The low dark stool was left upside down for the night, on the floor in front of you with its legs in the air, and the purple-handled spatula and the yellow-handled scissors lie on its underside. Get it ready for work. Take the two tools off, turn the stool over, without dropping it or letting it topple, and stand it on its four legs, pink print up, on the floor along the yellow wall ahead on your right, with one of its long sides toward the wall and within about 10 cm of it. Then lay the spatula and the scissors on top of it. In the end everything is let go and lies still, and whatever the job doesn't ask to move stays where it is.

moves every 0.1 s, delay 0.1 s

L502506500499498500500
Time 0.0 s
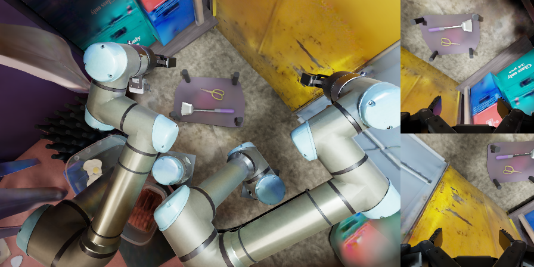C582 R582666311509586550401500517088 L454669332509589546402500519088

L505511499499495499500
L506516499498493499500
L506515499499493498500
L506515500498494499500
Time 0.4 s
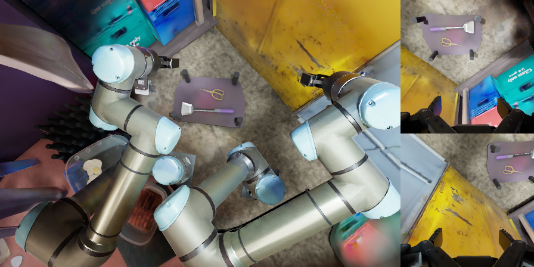C582 R582666311509586550401500517088 L456672332507589545401501514088

L507515500499494499500
L507515500498494499500
L506516499498494499500
L506515499498494499500
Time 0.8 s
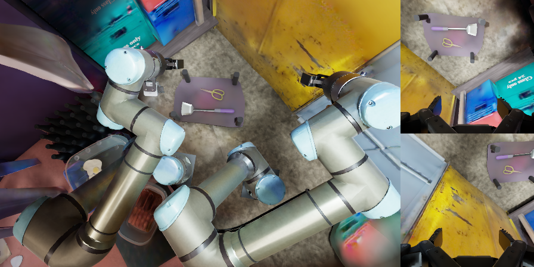C582 R582666311509586550401500517088 L458678332505590544400503506088

L506516499499493499500
L505514500499494499500
L505514500499494498494
L506514500498494499494
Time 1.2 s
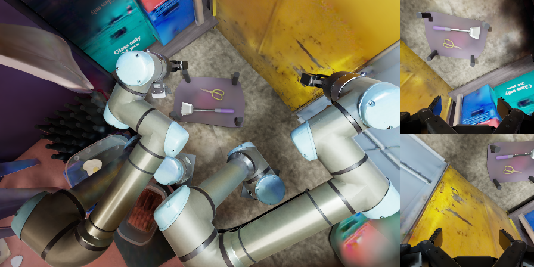C582 R582666311509586550401500517088 L460683332503591542400505497087

L507516499498494499495
L507515499498494499500
L506516499498494499500
L506516500498493499500
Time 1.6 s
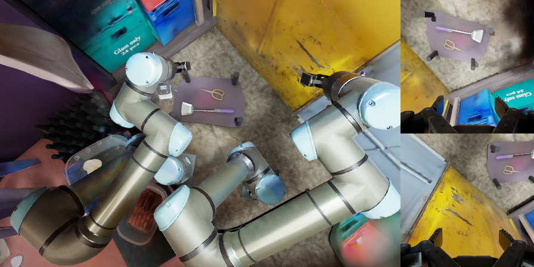C582 R582666311509586550401500517088 L463689331502592540401506490081

L505514500499494499500
L506514500499494499500
L506514499499494499500
L506515499498494499500
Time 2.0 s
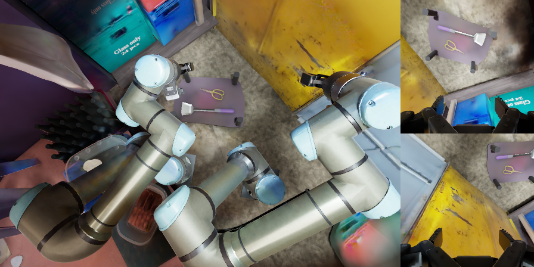C582 R582666311509586550401500517087 L465694331500592539402508482081

L506515499498494498500
L507516500498494499500
L507516499498493499500
L506514500499494499500
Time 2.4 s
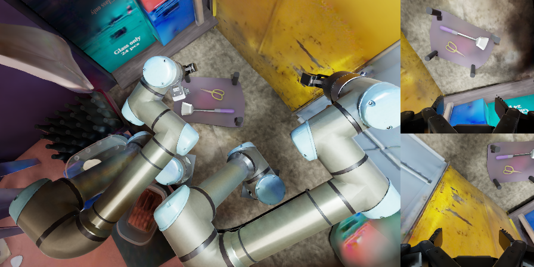C582 R582666311509586550401500517087 L467699331499593536404509474081

L505514500499494499495
L506515500499495499495
L506516499498494499495
L506515499498494498500
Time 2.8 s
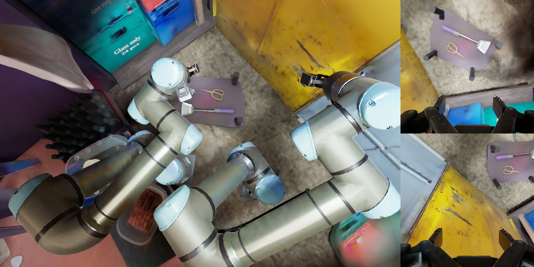C582 R582666311509586550401500517087 L469704331497594535406509467077

L507516499498493498500
L507516499498493499500
L506514499498494499500
L505514500499495499500
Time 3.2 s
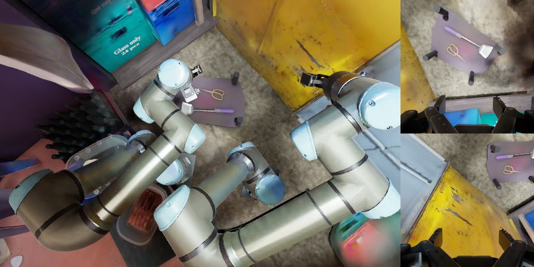C582 R582666311509586550401500517087 L471710330496595532409510459077

L506514500499495499500
L507516499498494499500
L507515499498493499500
L507516499498493499500
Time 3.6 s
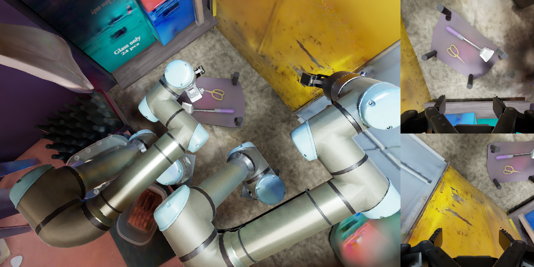C582 R582666311509586550401500517087 L474715330495595530413511452077

L507516499498493499500
L505514499498495499500
L506514499499495499495
L506515499499494499495
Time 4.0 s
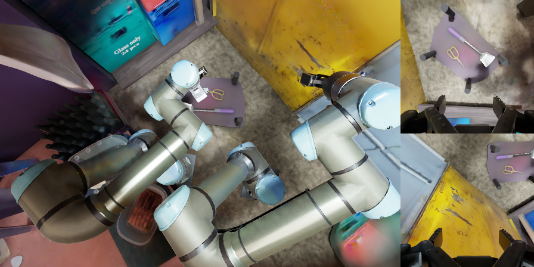C582 R582666311509586550401500517087 L476720330494596528417511446076

L507516499498493499500
L506516499498493498500
L507516499498494498500
L506516499498494499500
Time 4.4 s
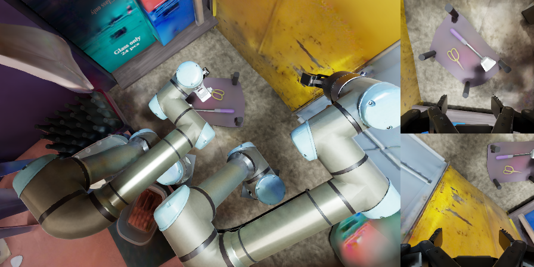C582 R582666311509586550401500517087 L478725329494597525422511439072

L506514499498495499500
L506514499499494499500
L506515499499494499500
L507516499498494499500
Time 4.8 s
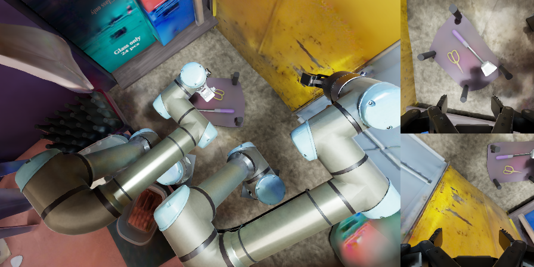C582 R582666311509586550401500517087 L480731329494597523427511433072

L506515500498494499500
L507516499498494498500
L506516499498493499500
L506514499498494499500
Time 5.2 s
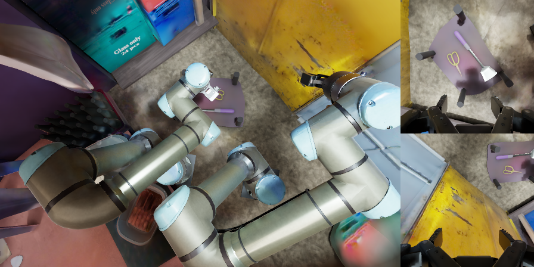C582 R582666311509586550401500517087 L483736329493598521432511427072

L506513499499494499495
L506514499499494499495
L506516498498494499500
L507516499498494499500
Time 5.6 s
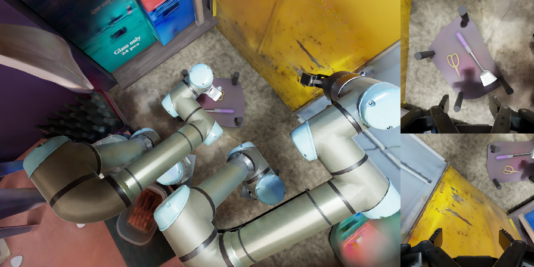C582 R582666311509586550401500517087 L485741329493598518438510422067

L507516499498494498500
L507516499498493498500
L505514499498494499500
L505514499499494499500
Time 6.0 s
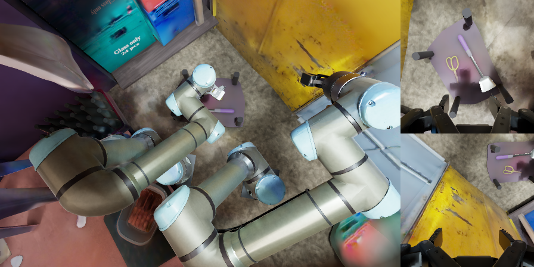C582 R582666311509586550401500517087 L487747328494599515445510417067

L506514499499495499500
L507516499498494499500
L507516499498494499500
L506516499498493499500
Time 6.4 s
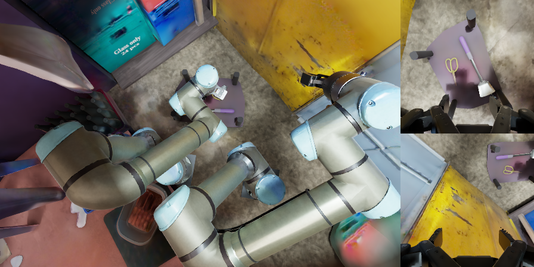C582 R582666311509586550401500517087 L489752328494599513451509413067

L507515499498493498500
L506514499498494499500
L506514499498495499500
L505515499499495499500
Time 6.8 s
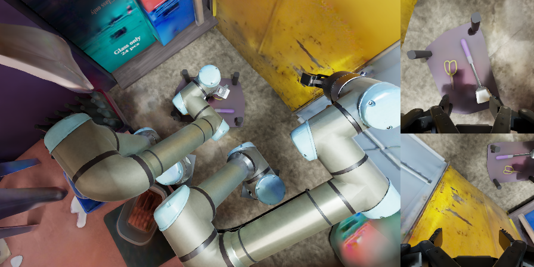C582 R582666311509586550401500517087 L491756328495599511457508410067

L506516499498494499500
L506516499498493499500
L506515499498494499500
L507515499499494498500
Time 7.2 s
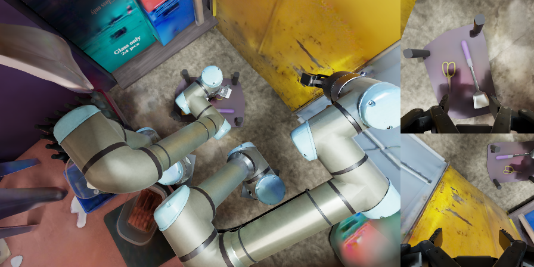C582 R582666311509586550401500517087 L494762327495600508465506407067

L506516499499494499500
L506516499498494499495
L505516499498495499495
L505516499499495498495
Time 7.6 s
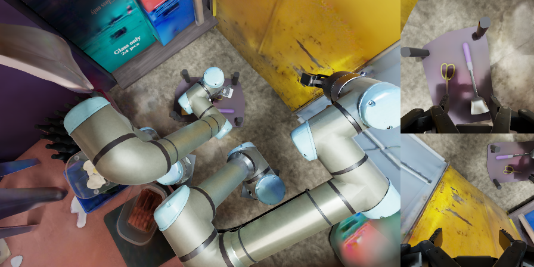C582 R582666311509586550401500517087 L496768327496600506472505404064

L505516499499495499500
L505517499499495499500
L505516499498495499500
L506516500499495499500
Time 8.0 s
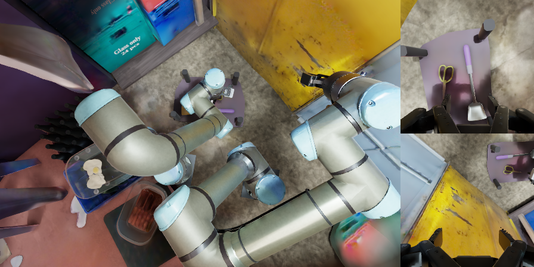C582 R582666311509586550401500517087 L497773327497600505477504403061

L504515499498496499500
L504515500499496499500
L504515500499497499500
L504517500499496500500
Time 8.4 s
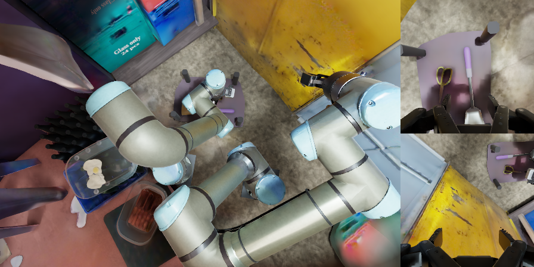C582 R582666311509586550401500517087 L499779327498600503483503401061

L503517499499497500500
L503517499499497499500
L504516499499497499500
L503517499499497499500
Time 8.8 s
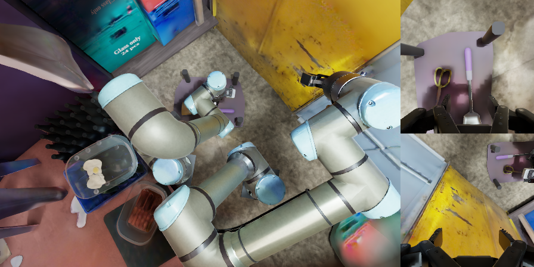C582 R582666311509586550401500517087 L500785327499600502487502401061

L503515500499497500500
L503516500
L502516499499498500500
L502517499
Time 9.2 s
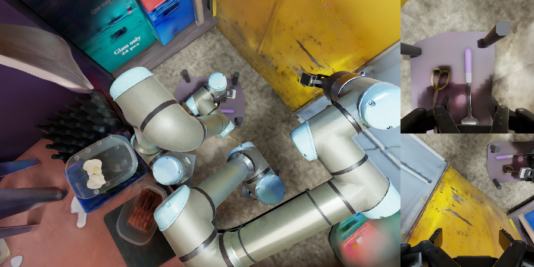C582 R582666311509586550401500517087 L501791327499600501490501400061

L501517499
L501517500500498500500
L501517500
L501517500
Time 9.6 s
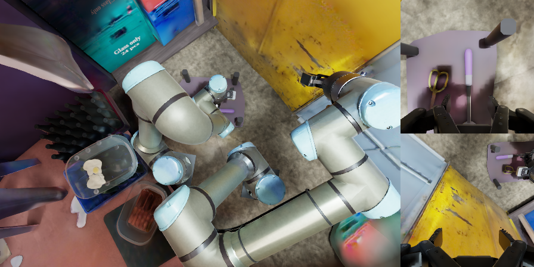C582 R582666311509586550401500517087 L502797327499600501492501400061

L501516499499499499500
L501516500
L501516500
L500517500
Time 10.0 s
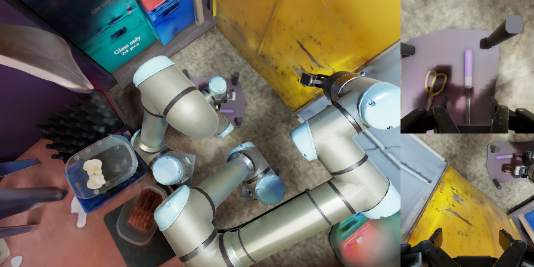C582 R582666311509586550401500517087 L502802326500600500494500400061

L500517500
L500517500
L501517500
L500517500
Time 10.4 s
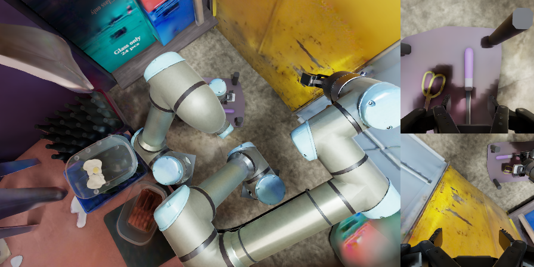C582 R582666311509586550401500517087 L502808326500600500494500400061

L501516500
L500514500
L500513500
L500512501
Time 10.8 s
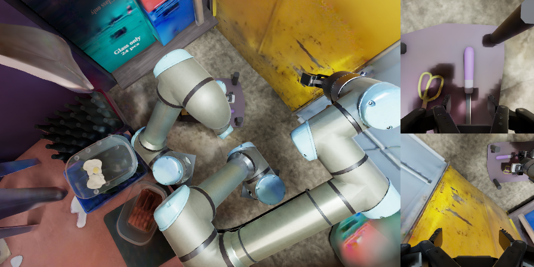C582 R582666311509586550401500517087 L502814326500600500494500400061

L500511501
L500509501
L500509500
L500508500
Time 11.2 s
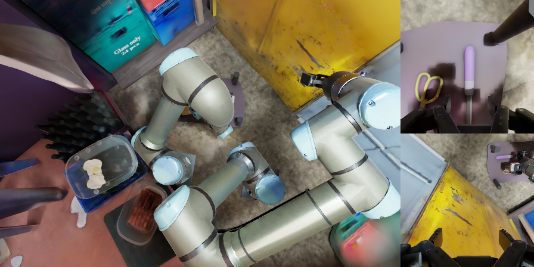C582 R582666311509586550401500517087 L502817326500600500494500400061

L500508500
L500506500
L500506500
L500505500
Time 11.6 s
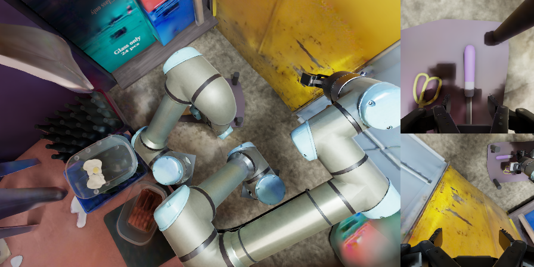C582 R582666311509586550401500517087 L502820326500600500494500400061

L501505500
L501505500
L500504500
L500504500
